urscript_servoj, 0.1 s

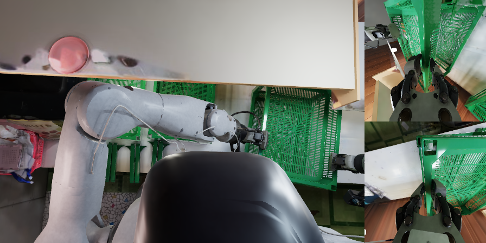R joints -88 57 42 -121 -134 14 -31, 203 -478 266, 1 11 -99, 14 98 11, 15. L joints 154 97 -140 -95 79 8 6, 267 -237 271, -11 -81 -58, 9 58 -81, 18. Camera 181 28 1072, 17 1 -99, 5 -100 0
servoj([-1.5410, 0.9954, 0.7329, -2.1034, -2.3334, 0.2422, -0.5342]) # right
rq_move(223) # right
servoj([2.6948, 1.6919, -2.4450, -1.6574, 1.3822, 0.1423, 0.0992]) # left
rq_move(217) # left

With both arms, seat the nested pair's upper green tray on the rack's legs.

servoj([-1.5490, 0.9841, 0.7290, -2.0917, -2.3402, 0.2427, -0.5284]) # right
rq_move(255) # right
servoj([2.7038, 1.7057, -2.4460, -1.6453, 1.3797, 0.1391, 0.0970]) # left
rq_move(255) # left
